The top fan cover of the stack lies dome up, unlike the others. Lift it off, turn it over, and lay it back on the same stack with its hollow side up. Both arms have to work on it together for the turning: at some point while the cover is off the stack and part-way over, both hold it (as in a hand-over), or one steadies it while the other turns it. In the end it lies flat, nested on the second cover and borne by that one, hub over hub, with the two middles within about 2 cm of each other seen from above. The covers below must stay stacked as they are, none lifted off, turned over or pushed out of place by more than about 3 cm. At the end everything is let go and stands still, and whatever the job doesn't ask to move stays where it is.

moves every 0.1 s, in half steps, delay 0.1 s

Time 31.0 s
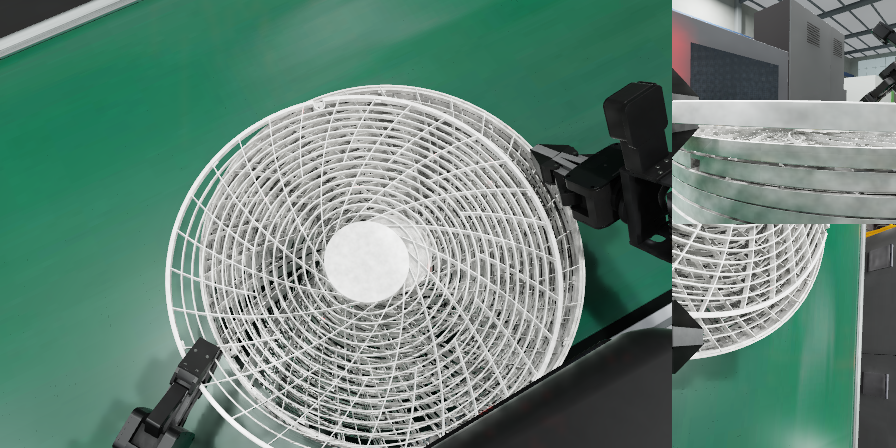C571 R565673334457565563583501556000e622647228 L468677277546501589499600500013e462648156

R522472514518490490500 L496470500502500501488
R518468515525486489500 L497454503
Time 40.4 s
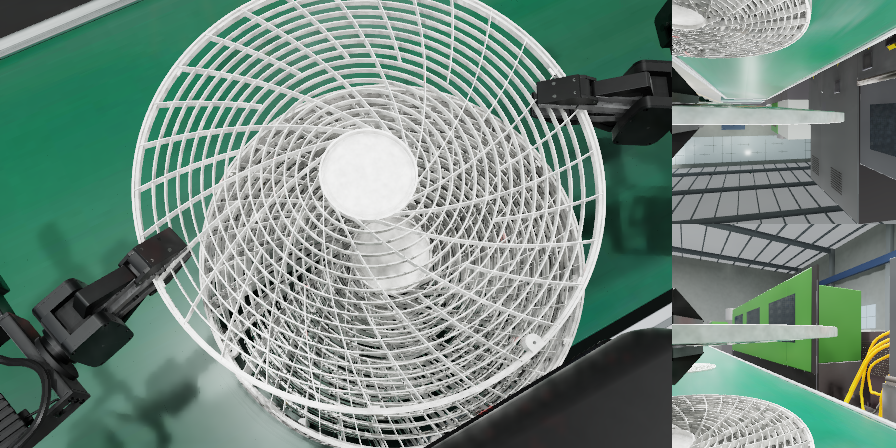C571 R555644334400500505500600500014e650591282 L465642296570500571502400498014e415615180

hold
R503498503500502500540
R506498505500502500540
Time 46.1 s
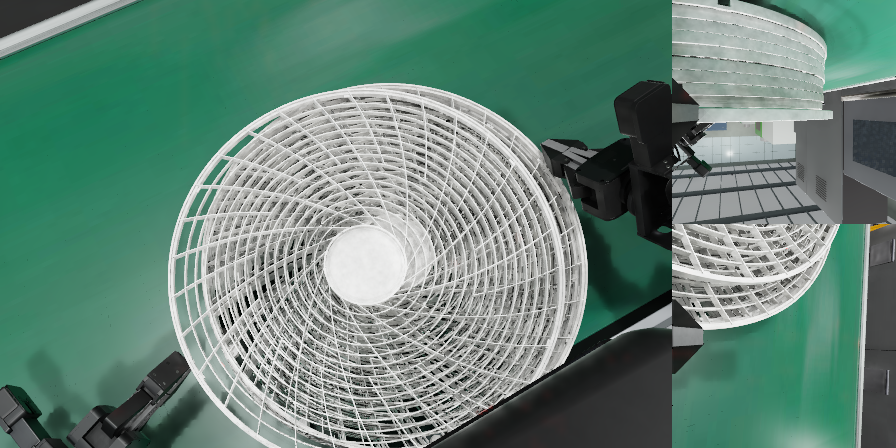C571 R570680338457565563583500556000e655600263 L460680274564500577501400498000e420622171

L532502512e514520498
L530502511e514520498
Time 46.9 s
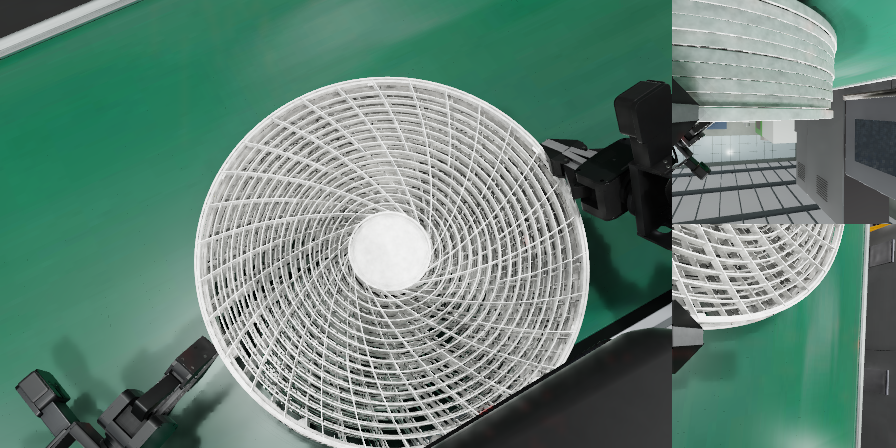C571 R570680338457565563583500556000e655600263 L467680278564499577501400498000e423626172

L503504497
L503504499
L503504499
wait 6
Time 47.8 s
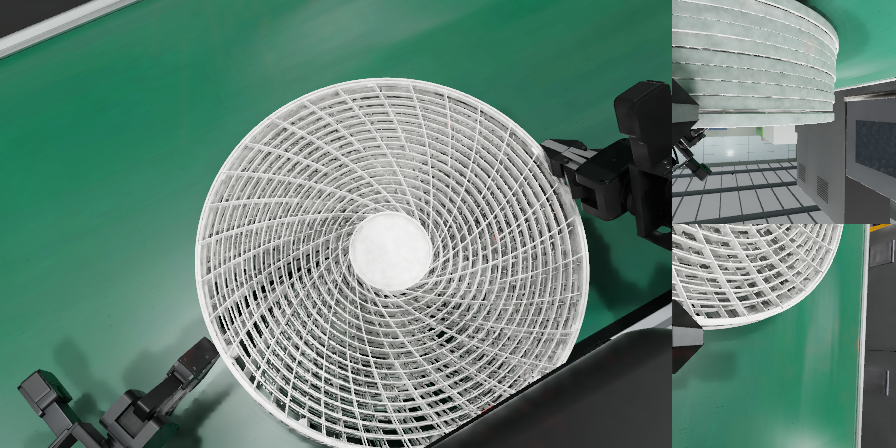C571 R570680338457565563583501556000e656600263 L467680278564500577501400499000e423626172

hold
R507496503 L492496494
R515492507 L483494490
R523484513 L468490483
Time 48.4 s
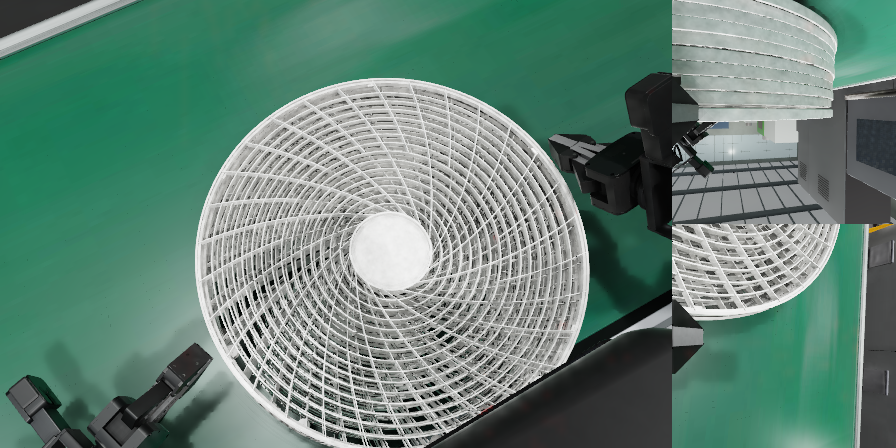C571 R573678339457565562582501557000e656599260 L464678275564499577501400498000e422623170

R526448516501500498540 L454472475499498502540
R521442516502502501540 L459464475500500500540
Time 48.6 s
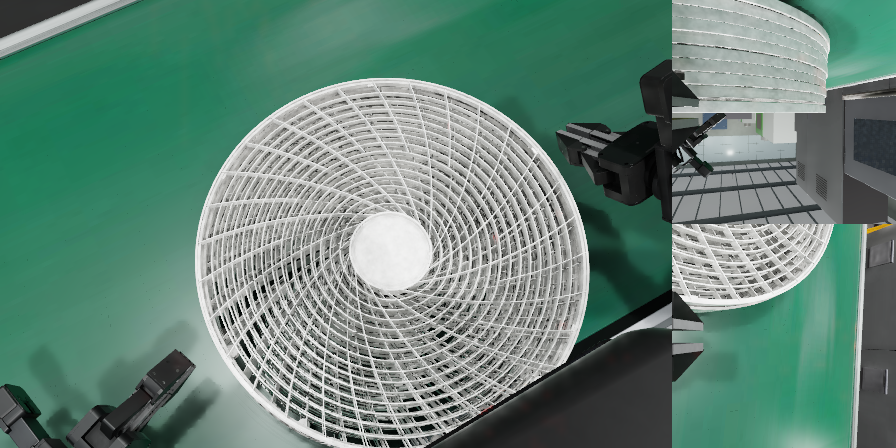C571 R575674341457566562582501557019e657598257 L459676273564500577501400499019e420620169

R520442514502502501540 L461462475500500500540
R517450510503502499529 L467466481499500502530
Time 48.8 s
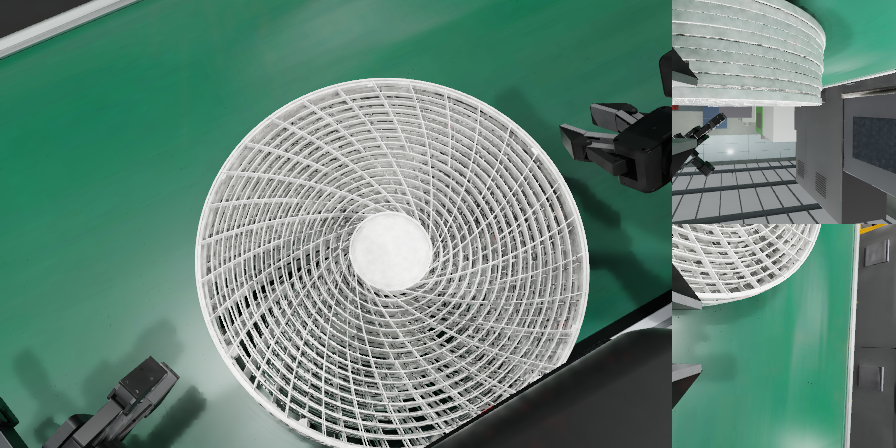C571 R577667342456565562582501557055e658597253 L455671270564499577500400498053e418614167

R513458510503502499515 L474470484499500502517
R508478506 L486482492500500500505
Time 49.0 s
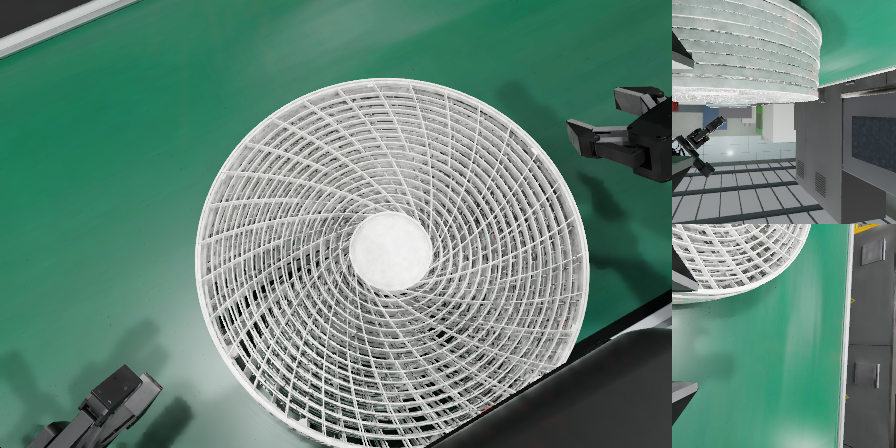C571 R578664343457565562583500556068e658597252 L453669269564500577501400499067e417612166

R505492504 L495494496
hold
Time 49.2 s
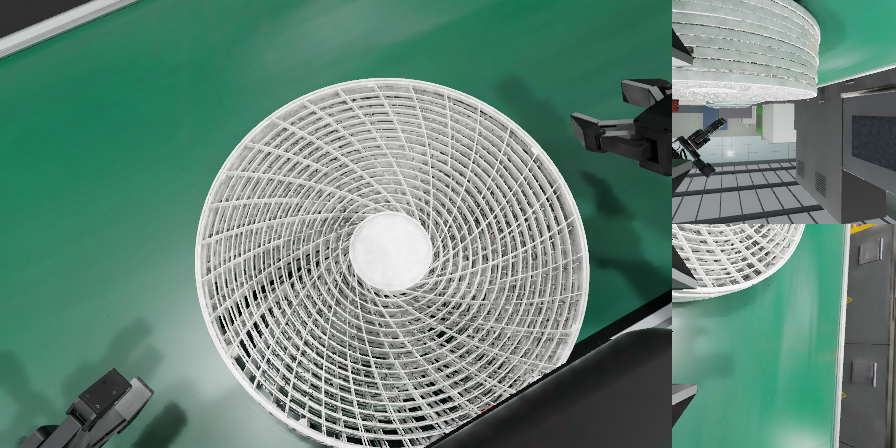C571 R579662343457565563583500556070e658596251 L452668268564500577501400499070e417610166

hold
hold
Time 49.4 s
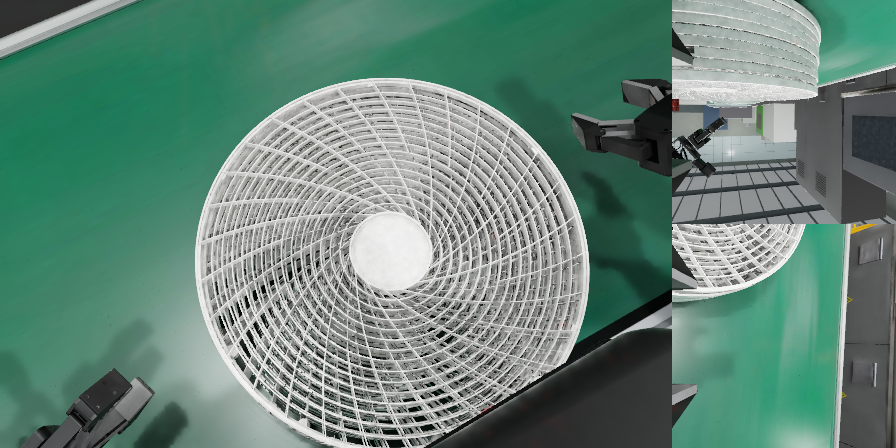C571 R579662343457565563583500556070e658596251 L452668268564500577501400499070e417610166

hold
hold
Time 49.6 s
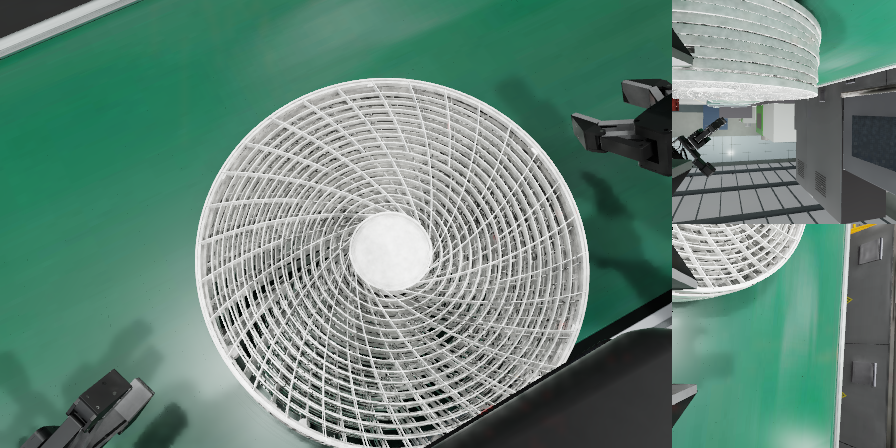C571 R579662343457565563583500556070e658596251 L452668268564500577501400499070e417610166

hold
hold
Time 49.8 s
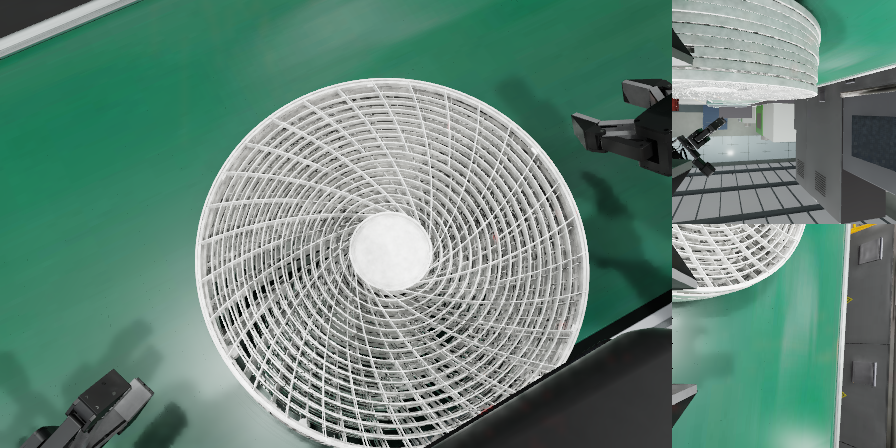C571 R579662343457565563583500556070e658596251 L451667268564500577501400499070e417610166

hold
hold
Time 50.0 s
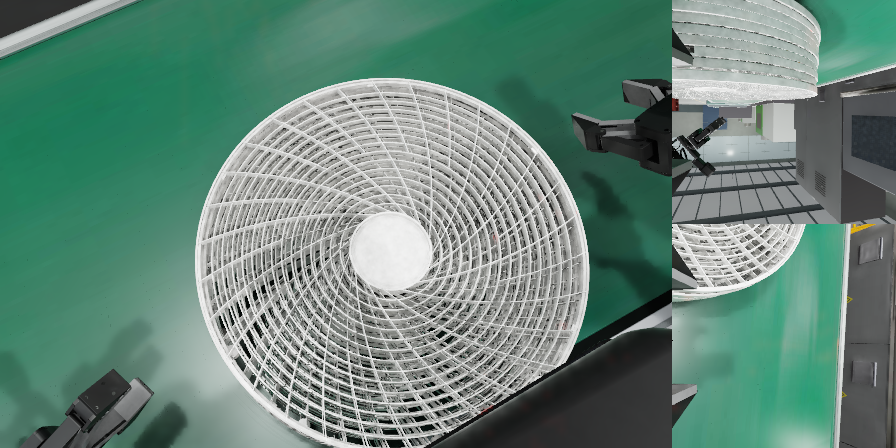C571 R579662343457565563583500556070e658596251 L451667268564500577501400499070e417610166

hold
hold
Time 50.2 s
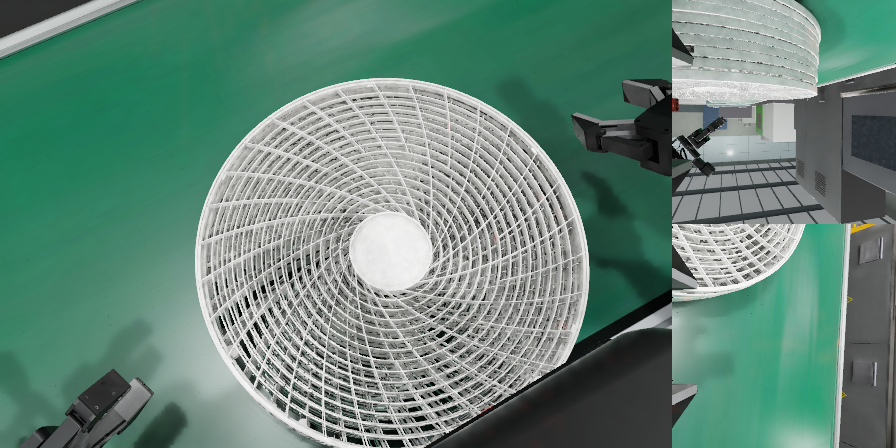C571 R579662343457565563583500556070e658596251 L451667268564500577501400499070e417610166

hold
hold
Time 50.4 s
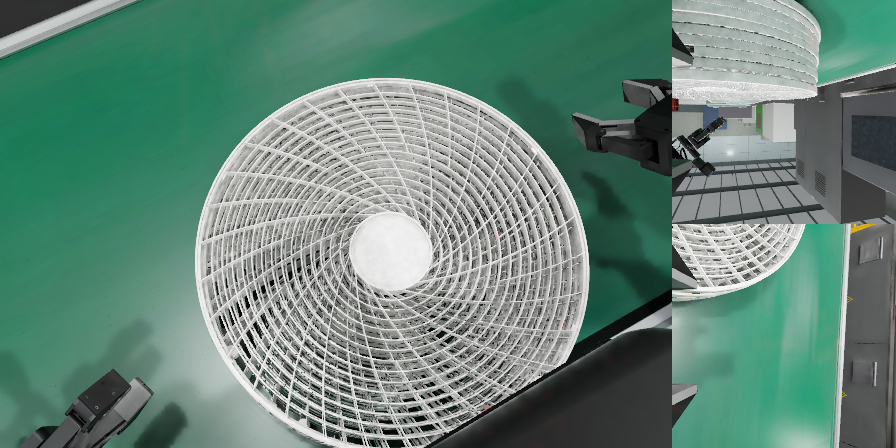C571 R579662343457565563583500556070e658596251 L451667268564500577501400499070e417610166

done
